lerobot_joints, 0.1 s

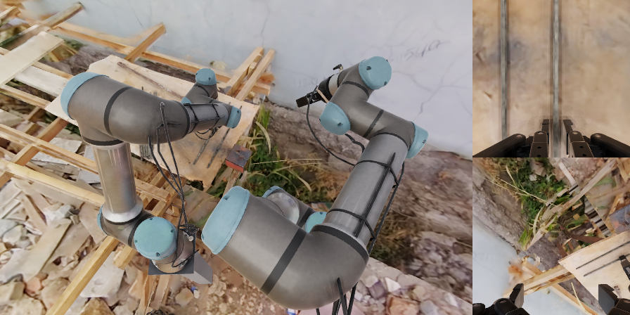R joints 51 -119 125 -114 -59 -59, 441 -256 303, 52 24 -82, -42 91 0, 87. L joints 62 -67 111 -134 -90 -3, 546 109 17, 0 1 -100, 42 91 0, 19. Camera -178 -2 965, 51 1 -86, -2 -100 -2
{"right_j1.pos": 51.4, "right_j2.pos": -118.9, "right_j3.pos": 125.4, "right_j4.pos": -113.9, "right_j5.pos": -59.0, "right_j6.pos": -58.7, "right_grip.pos": 99, "left_j1.pos": 61.9, "left_j2.pos": -67.0, "left_j3.pos": 110.7, "left_j4.pos": -133.5, "left_j5.pos": -89.9, "left_j6.pos": -3.1, "left_grip.pos": 22}

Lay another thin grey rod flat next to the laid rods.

{"right_j1.pos": 51.4, "right_j2.pos": -118.9, "right_j3.pos": 125.4, "right_j4.pos": -113.9, "right_j5.pos": -59.0, "right_j6.pos": -58.7, "right_grip.pos": 100, "left_j1.pos": 62.3, "left_j2.pos": -68.9, "left_j3.pos": 109.3, "left_j4.pos": -130.3, "left_j5.pos": -89.9, "left_j6.pos": -2.9, "left_grip.pos": 20}
